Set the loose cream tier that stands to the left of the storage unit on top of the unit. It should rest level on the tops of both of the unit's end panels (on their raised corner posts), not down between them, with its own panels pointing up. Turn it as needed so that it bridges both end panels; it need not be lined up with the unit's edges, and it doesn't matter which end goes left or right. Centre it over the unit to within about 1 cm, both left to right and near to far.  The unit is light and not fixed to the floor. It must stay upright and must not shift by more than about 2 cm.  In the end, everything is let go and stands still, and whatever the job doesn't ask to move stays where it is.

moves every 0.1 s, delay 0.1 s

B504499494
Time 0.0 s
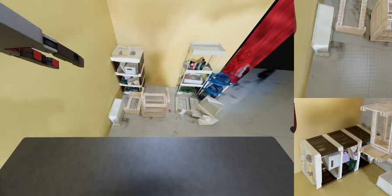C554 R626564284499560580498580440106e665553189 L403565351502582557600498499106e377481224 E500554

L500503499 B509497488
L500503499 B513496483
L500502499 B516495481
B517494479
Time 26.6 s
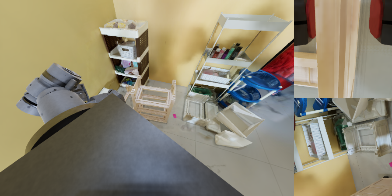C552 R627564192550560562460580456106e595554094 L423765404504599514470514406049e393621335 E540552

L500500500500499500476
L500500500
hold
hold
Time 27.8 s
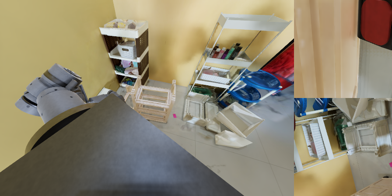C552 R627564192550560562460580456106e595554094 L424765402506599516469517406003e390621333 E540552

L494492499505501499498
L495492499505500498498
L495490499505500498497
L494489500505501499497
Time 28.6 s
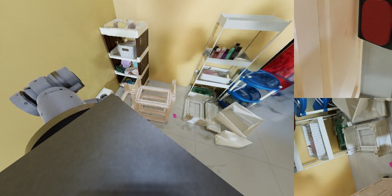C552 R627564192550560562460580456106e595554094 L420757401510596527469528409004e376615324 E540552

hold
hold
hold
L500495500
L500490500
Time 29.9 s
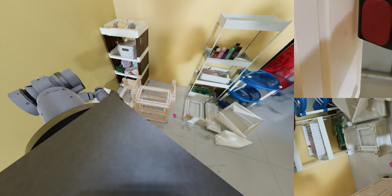C552 R627564192550560562460580456106e595554094 L420733401510596527469529409004e364602326 E540552

L498458500
L498458501
L497458501
L497458501
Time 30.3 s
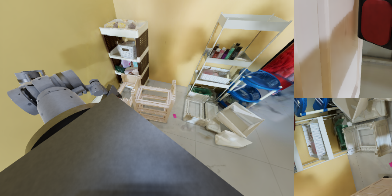C552 R627564192550560562460580456106e595554094 L419714401510596527469529409003e357589329 E540552

L496459501
L496459501
L495458501
L495458500501501500497
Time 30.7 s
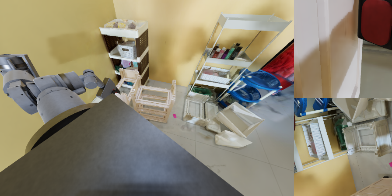C552 R627564192550560562460580456106e595554094 L418696402510596527469529409003e354569335 E540552

L495459500
L495458502
L495456503
L496456503500501500497
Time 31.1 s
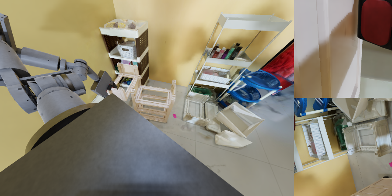C552 R627564192550560562460580456106e595554094 L416678402510596527469529410003e358532340 E540552

L496457503
L496457502
L495458501500501500497
L495458501
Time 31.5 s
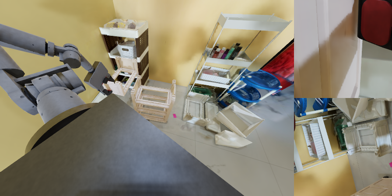C552 R627564192550560562460580456106e595554094 L414660403511596527467529410003e364513332 E540552

L495459501500501500497
L495461501500502500497
L496467501
L496471500
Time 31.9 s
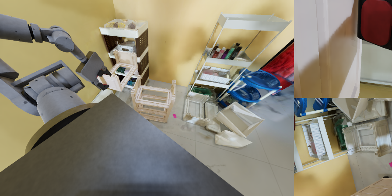C552 R627564192550560562460580456106e595554094 L412643403511596527465529411003e364507322 E540552

L497477500500501499497
L498481500
L499490500
L500497500
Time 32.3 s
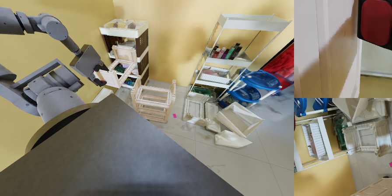C552 R627564192550560562460580456106e595554094 L411634403512596527464529411003e363506317 E540552

hold
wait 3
L498492501500501500497
L497484501500502500497
L493482500500504501497
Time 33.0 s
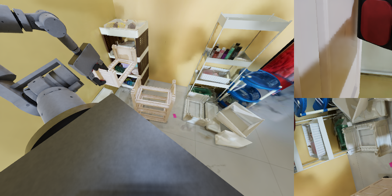C552 R627564192550560562460580456106e595554094 L410631403512596527463529412003e362506316 E540552

L489484499499507501497
L490492497499509501497
L491499496499511501497
L495500495499512501497
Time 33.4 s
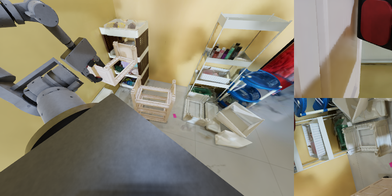C552 R627564192550560562460580456106e595554094 L405625403513596525453528417003e360508314 E540552

L500501493500512501497
L504501494500512500497
L507501495500513500497
L511501496500512500497
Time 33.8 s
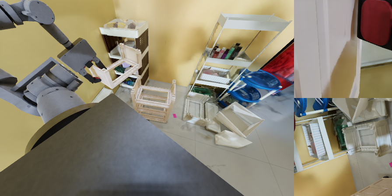C552 R627564192550560562460580456106e595554094 L406625401517596522438527427003e357513315 E540552

L513501497500512500497
L514501498500512500497
L516501499500513500497
L518501501500513500497
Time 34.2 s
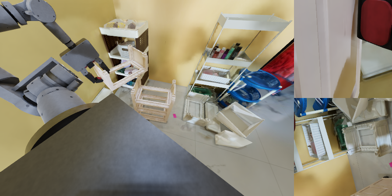C552 R627564192550560562460580456106e595554094 L411625400520596518425527440003e357516319 E540552

L519502502500512500497
L520502503499512500497
L521501504499513500497
L523501505500512500497
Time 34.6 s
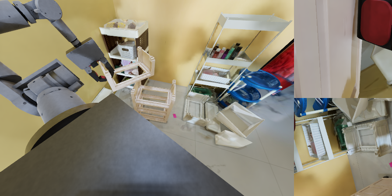C552 R627564192550560562460580456106e595554094 L420625401524596514415527456003e359517327 E540552

L524502505500512500497
L526502505500512500497
L527502506499513501497
L527502507499513501497
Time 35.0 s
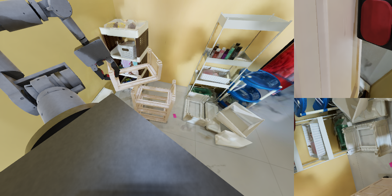C552 R627564192550560562460580456106e595554094 L431625405526596510408527473003e364517336 E540552

L528503507500512500497
L530503507500512500497
L531502508499512500497
L532504508499512500498
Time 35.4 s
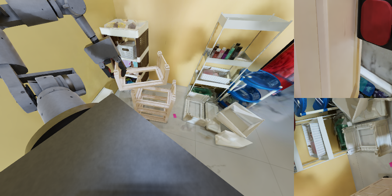C552 R627564192550560562460580456106e595554094 L444626408527596505404528490003e374515347 E540552

L533505508500512500498
L534507508500513501498
L535509508499513501498
L533511507499511500498
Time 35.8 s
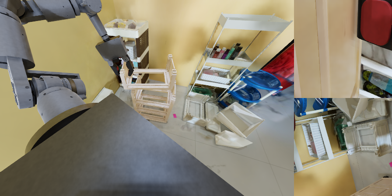C552 R627564192550560562460580456106e595554094 L459627413527596500404527509003e388514357 E540552

L529513505499510500498
L523513504500508500498
L519513504500506500498
L514509503499504500498
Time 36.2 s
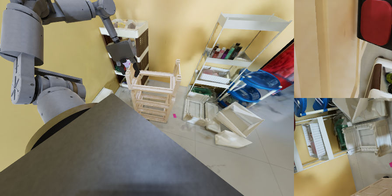C552 R627564192550560562460580456106e595554094 L470632416527596496406527522003e401516364 E540552

L509506501499503501498
L504503500
L501502499e497503501
Le495503500
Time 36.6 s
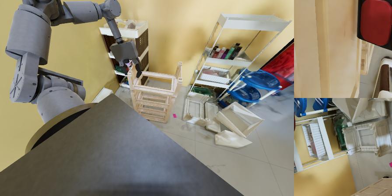C552 R627564192550560562460580456106e595554094 L474634416526596494407526526003e406517367 E540552

hold
hold
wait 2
L498503499500499500498
L496506499499498500498
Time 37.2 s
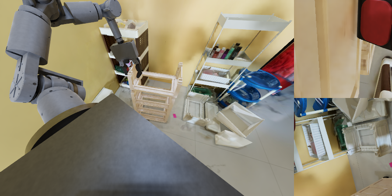C552 R627564192550560562460580456106e595554094 L474634416526596494407526526003e406518367 E540552

L497508499499498500498
L498511499499498500498
L499510500
L499509500
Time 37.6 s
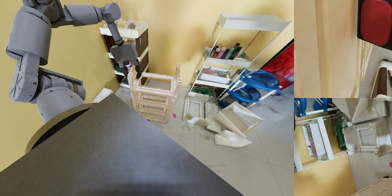C552 R627564192550560562460580456106e595554094 L473638416526596494406527523003e405519367 E540552

L500508500
L500507500
L500505500
L500503500
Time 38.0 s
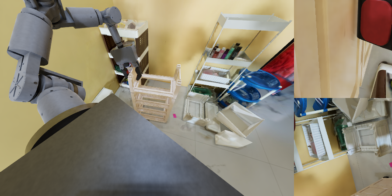C552 R627564192550560562460580456106e595554094 L472641416526596493406527523003e404520368 E540552

L499502500501500502498e501501501
L498502500502500505498e507498501
L497502501502500507498
L496501501502500508498
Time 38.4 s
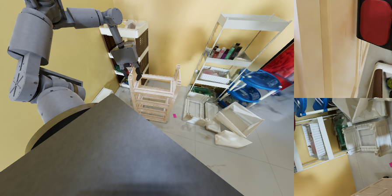C552 R627564192550560562460580456106e595554094 L472642416522597495405523522003e406520368 E540552

L496501500502500508497
L497501500502500507497
L498501500501500503498
hold
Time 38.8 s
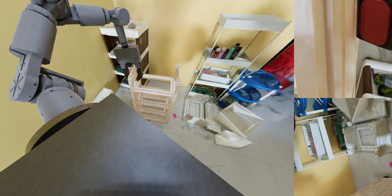C552 R627564192550560562460580456106e595554094 L472642416513599498404513523003e412517368 E540552

hold
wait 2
L500500500500500500540
L500500500500500500540
L500500500500500500540
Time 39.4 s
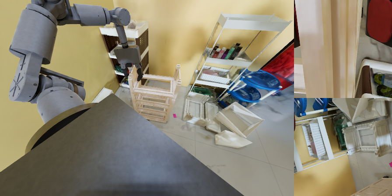C552 R627564192550560562460580456106e595554094 L472642416513599498404513523037e413517368 E540552

L500501500500500500540
L500501500500500500540
L500500500500500500528
L500500500500500500510
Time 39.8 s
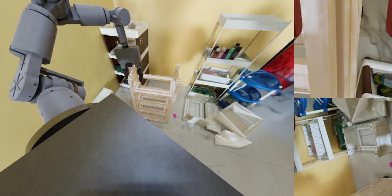C552 R627564192550560562460580456106e595554094 L472642416513599498404513523102e413517368 E540552

hold
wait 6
L500492500
L499483500
L498472501
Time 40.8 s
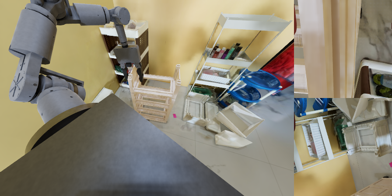C552 R627564192550560562460580456106e595554094 L471640416512599498403512522106e413516368 E540552

L497465501
L497458500
L497454500
L498457500
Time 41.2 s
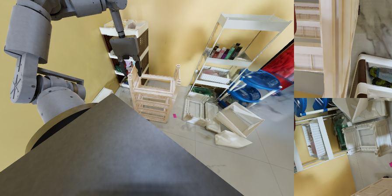C552 R627564192550560562460580456106e595554094 L469624417512599498403512522106e413512365 E540552

L498461500
L498470500
L499478500
L500489500
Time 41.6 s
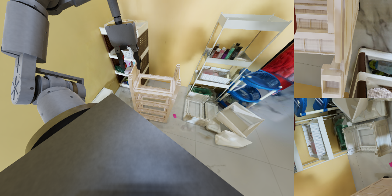C552 R627564192550560562460580456106e595554094 L468609417513599498403513522106e416508363 E540552

L500498500
hold
hold
hold
